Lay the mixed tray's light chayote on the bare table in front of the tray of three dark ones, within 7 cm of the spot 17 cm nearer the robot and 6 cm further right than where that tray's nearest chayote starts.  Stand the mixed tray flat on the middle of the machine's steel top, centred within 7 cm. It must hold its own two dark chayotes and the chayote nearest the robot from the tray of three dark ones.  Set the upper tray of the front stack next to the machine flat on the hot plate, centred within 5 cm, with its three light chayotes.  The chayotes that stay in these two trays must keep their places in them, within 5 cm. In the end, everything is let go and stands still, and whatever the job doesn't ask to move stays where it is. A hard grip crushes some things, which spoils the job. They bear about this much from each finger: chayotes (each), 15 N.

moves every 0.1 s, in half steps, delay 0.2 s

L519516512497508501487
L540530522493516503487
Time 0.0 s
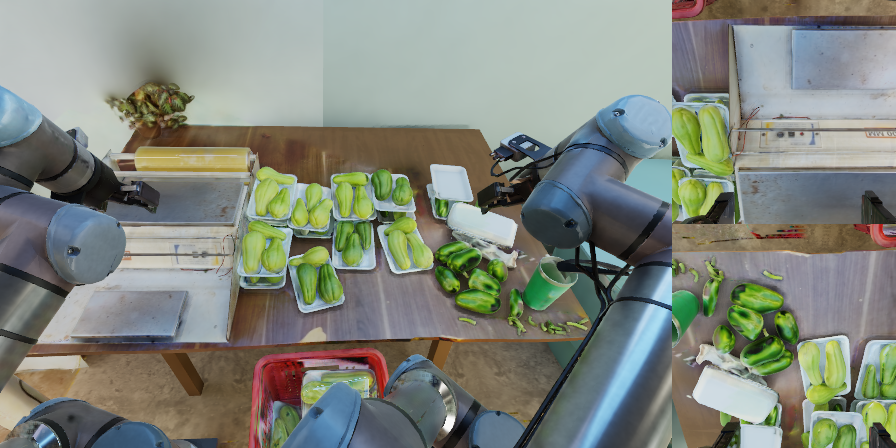C546 R589626376498588547400498499088 L406625371498588547400498499087

L575558542488530504487
L605580558481542507490
L629600573478552510500
L645612580475558510500
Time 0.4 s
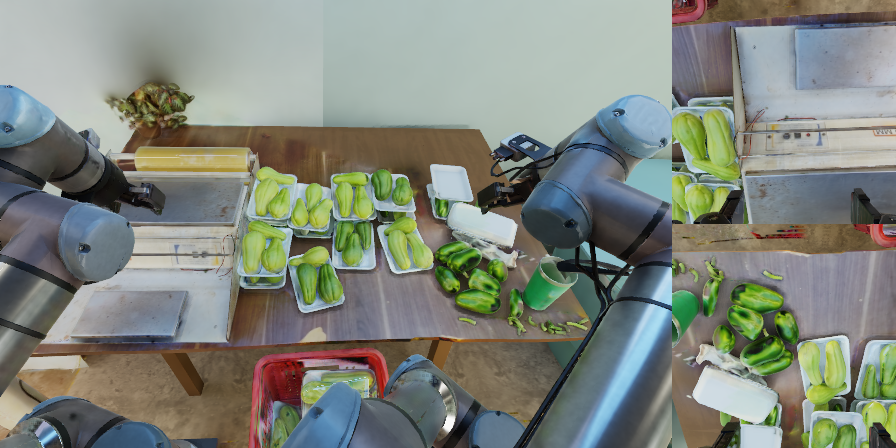C546 R589626376498588547400498499088 L412630374500590544400497506074

L654620586475562510500
L658624586475564510500
L660624587475566510500
L662624588475566510500
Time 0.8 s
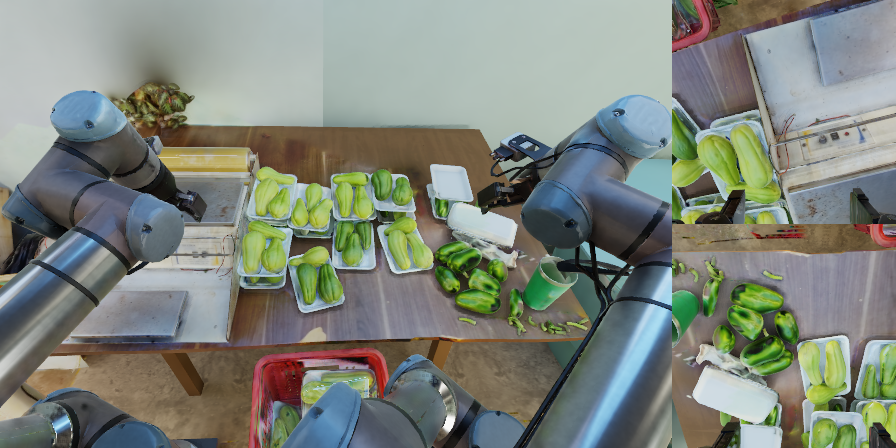C546 R589626376498588547400498499088 L429643384506594534405495531074

L664622589473566509500
L664624589472566511500
L663624591472566511500
L663624591472566511500
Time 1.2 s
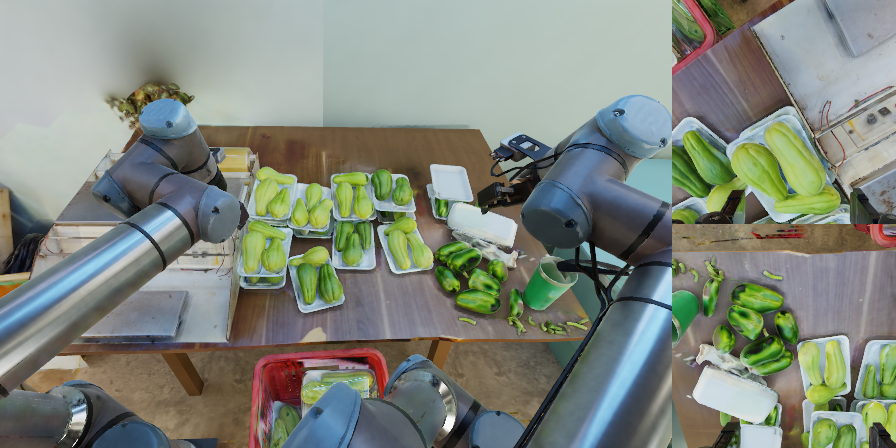C546 R589626376498588547400498499088 L448658395509597521417496556074

L661624590475566510500
L661624590475566510500
L658622586475564510500
L655620584475562510500
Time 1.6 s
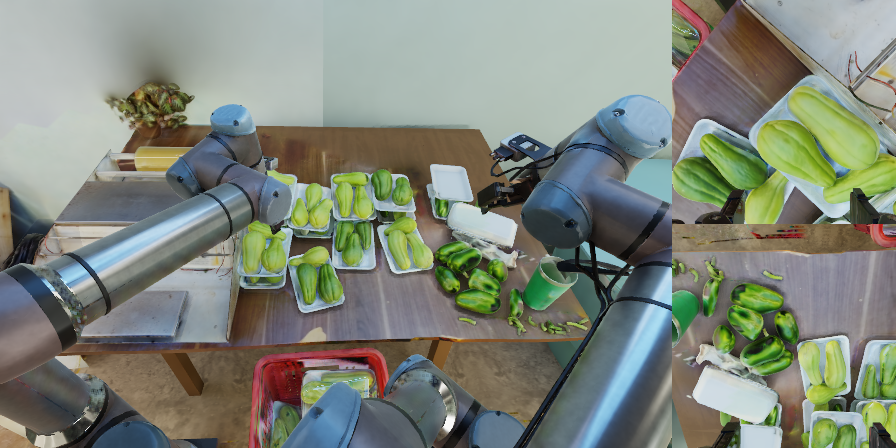C546 R589626376498588547400498499088 L470674407508599506438500578074

L635606574478554510500
L615592564479546508500
L581564543485532505500
L551542527491520504500
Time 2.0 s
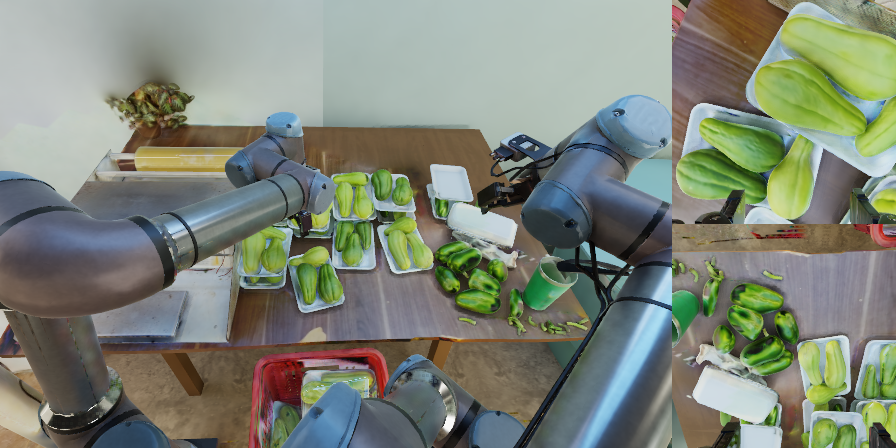C546 R589626376498588547400498499088 L485685416505600496456506589074

L528524515494512501500
L515512507497506501500
L508506502
L504504500
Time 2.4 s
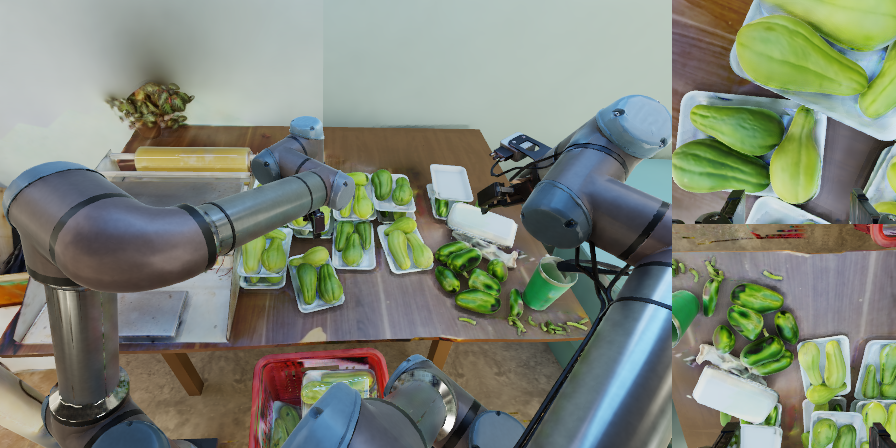C546 R589626376498588547400498499088 L491690419503600492463509593074

hold
hold
hold
hold
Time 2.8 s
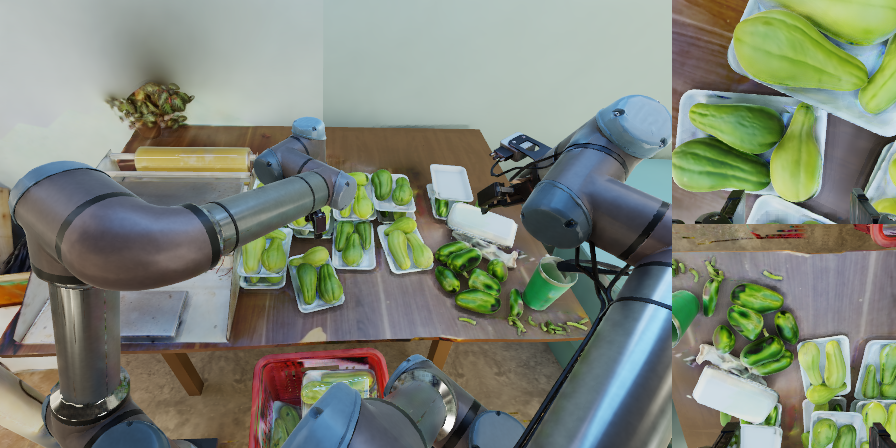C546 R589626376498588547400498499088 L491691419503600491464509593074

hold
L498518499
L498538499
L498570499
L498596496
L498612496
L498622496
L499612494
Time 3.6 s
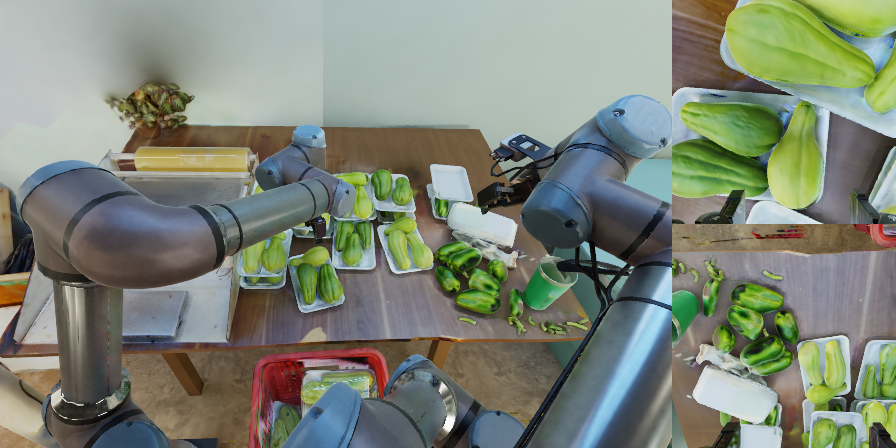C546 R589626376498588547400498499088 L491699419503600491464509593074

L499602494
L499586494
L499574494
L499554494
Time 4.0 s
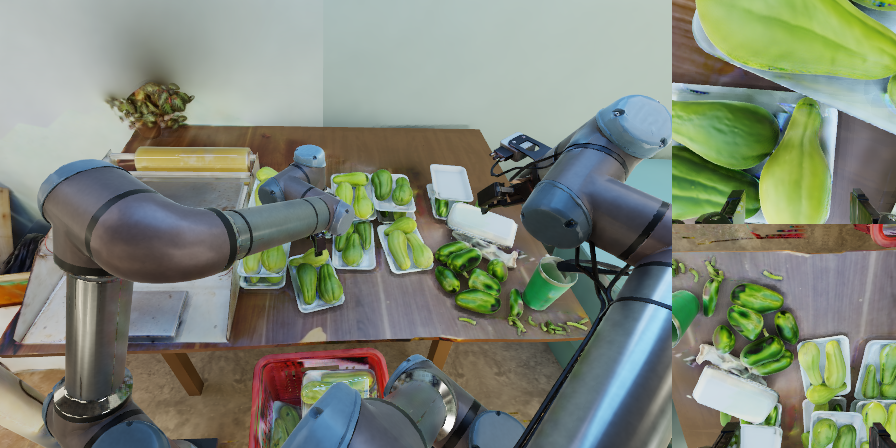C546 R589626376498588547400498499088 L491713418503600491464509593074

L498536496
L499520497
L499510497
L498506499
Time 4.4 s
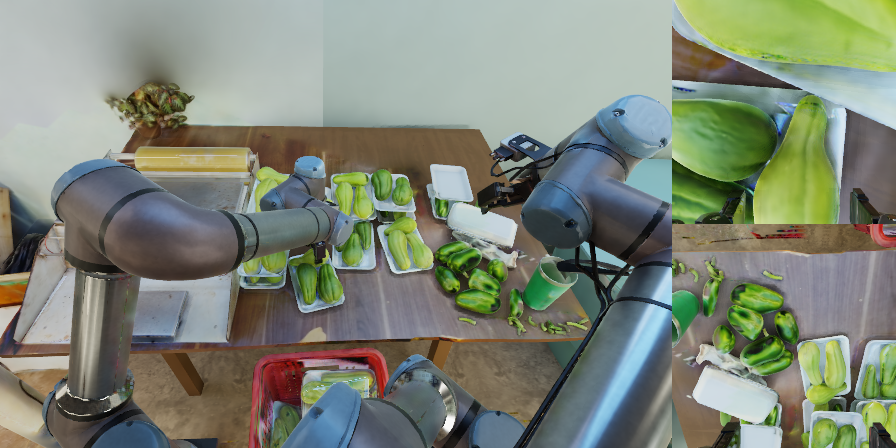C546 R589626376498588547400498499088 L491718418503600491464509593074

hold
hold
hold
hold
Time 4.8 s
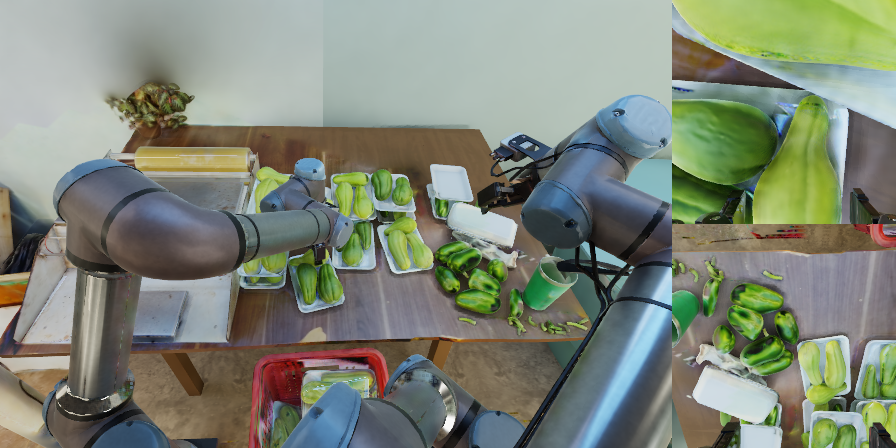C546 R589626376498588547400498499088 L491719418503600491464509593074

hold
L500498500500502500490
L500500500500502500490
L500500500500502500490
L500502500
L500504500
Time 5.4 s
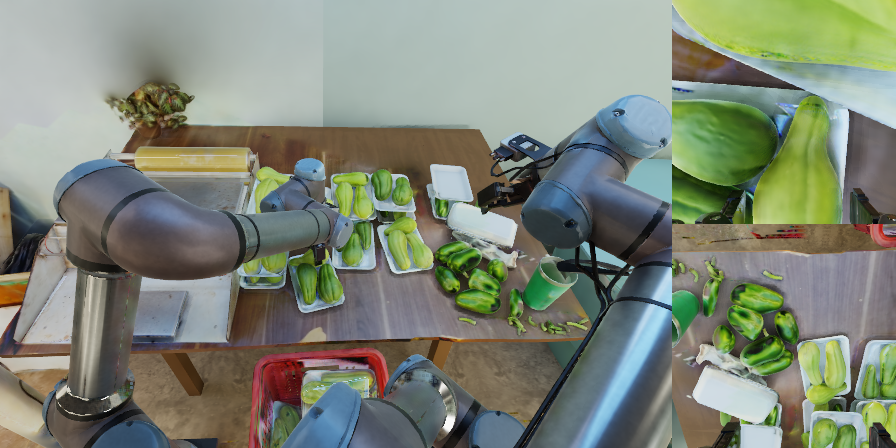C546 R589626376498588547400498499088 L491719418503600491464509593065

L500506500
L500506500
L501508498
L501508498
L501508498
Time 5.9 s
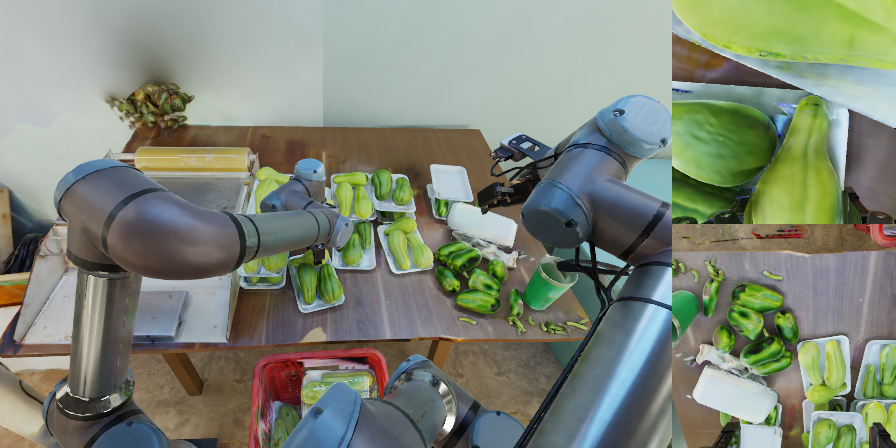C546 R589626376498588547400498499088 L491720418503600491465509593064

L501508498
L501508498
L501508498
L501508498
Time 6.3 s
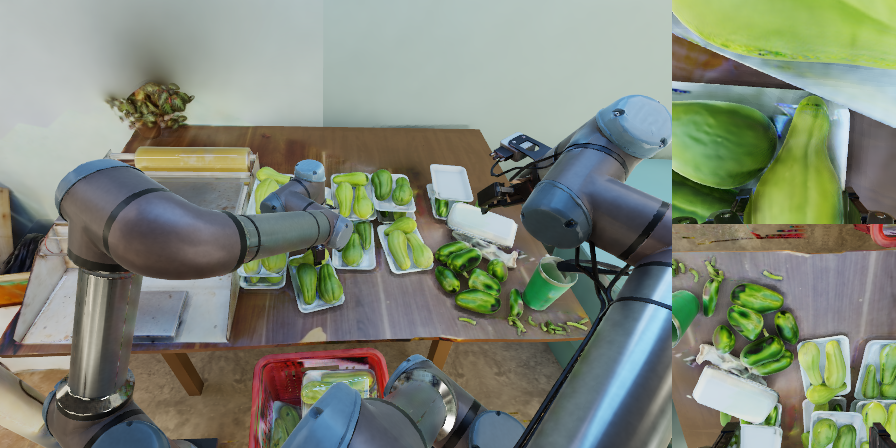C546 R589626376498588547400498499088 L491720418503600491465509593064

L501508498
L501508498
L501510498
L501510498
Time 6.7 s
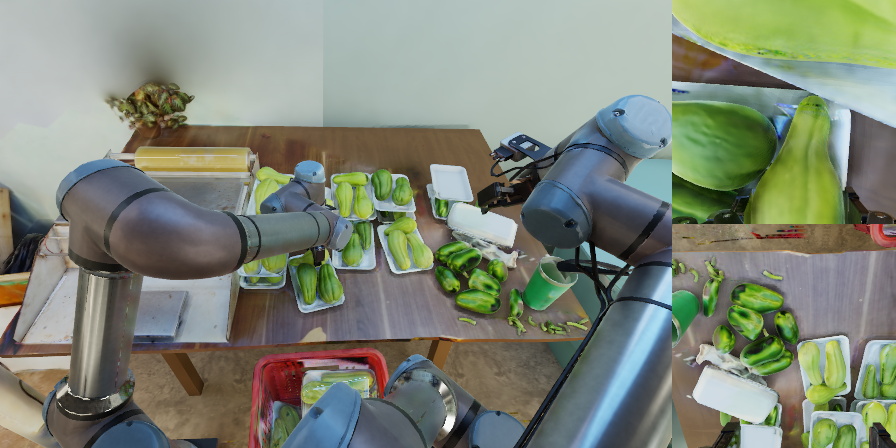C546 R589626376498588547400498499088 L491721418503600491465509593065

L501510498
L501510498
L501510498
L500500500
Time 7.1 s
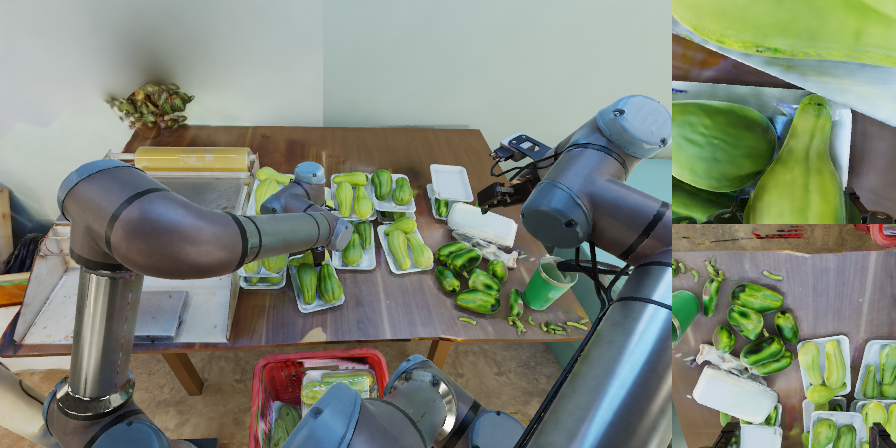C546 R589626376498588547400498499088 L491722418503600491465509593065

hold
hold
hold
L504486500
L510472504
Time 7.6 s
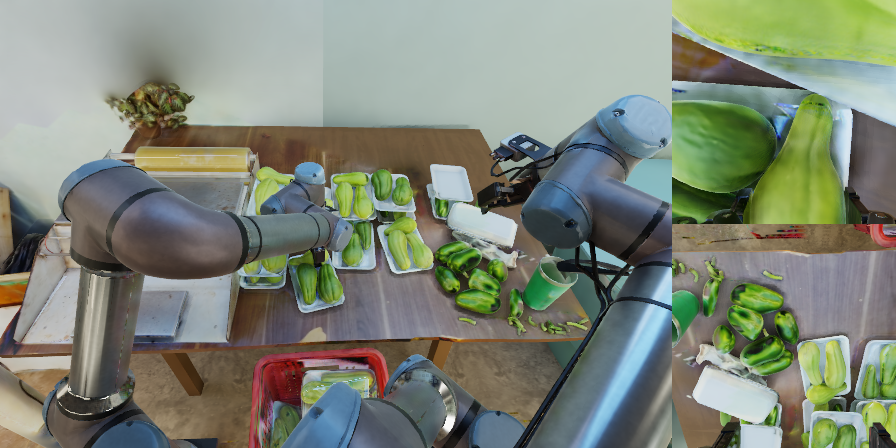C546 R589626376498588547400498499088 L491722417503600491465509593065

L530450509
L547430515
L550410514
L545396514
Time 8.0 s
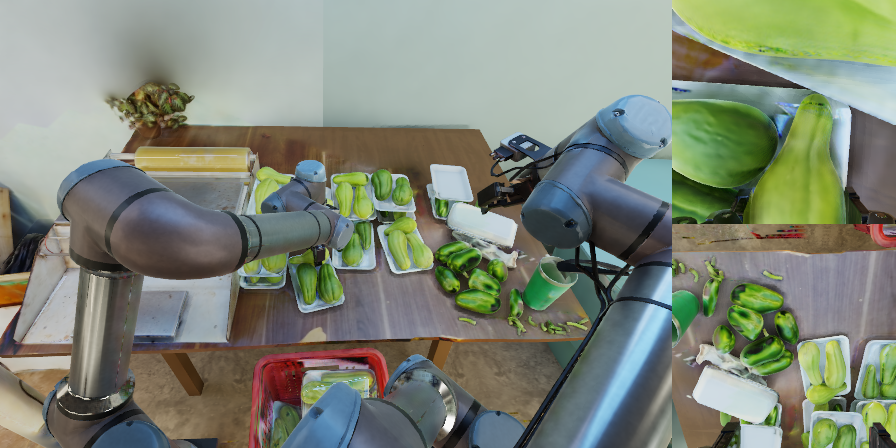C546 R589626376498588547400498499088 L492719418502600491465509593065

L532414508
L522438506
L512462503
L509480501
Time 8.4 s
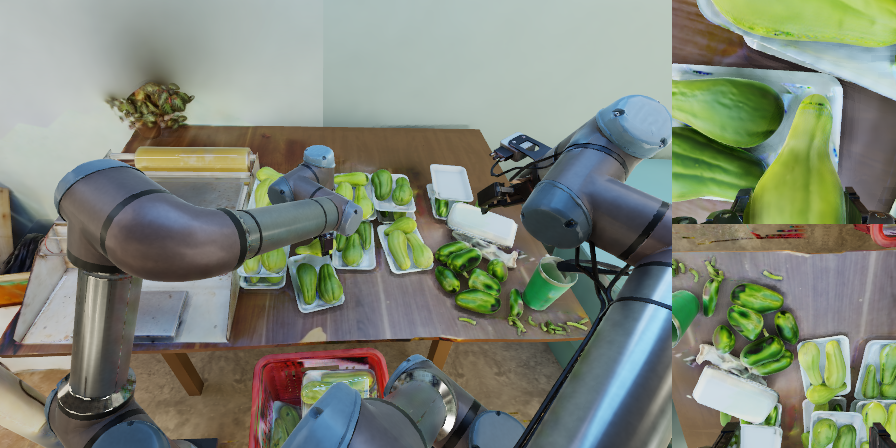C546 R589626376498588547400498499088 L497708419502600491465509593065

L506488501
L504492500
L504494500
hold
